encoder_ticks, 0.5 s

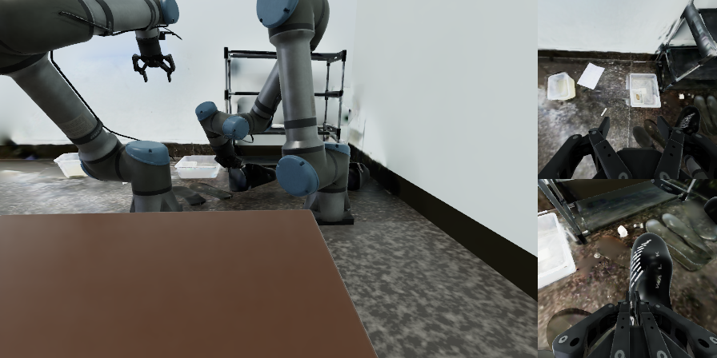R joints 138 -81 134 -152 -122 75, 296 42 74, 49 -28 -83, -49 -87 0, 11. L joints 73 -126 111 -100 -81 -18, 372 341 431, 48 1 -88, 3 -100 0, 88. Camera -869 -54 392, 96 -4 -29, -4 -100 0
3620,1126,3574,321,665,2897,11,2873,617,3308,906,1127,1849,88

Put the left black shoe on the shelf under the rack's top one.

3656,1011,3494,533,660,2936,0,2873,617,3308,906,1127,1849,88
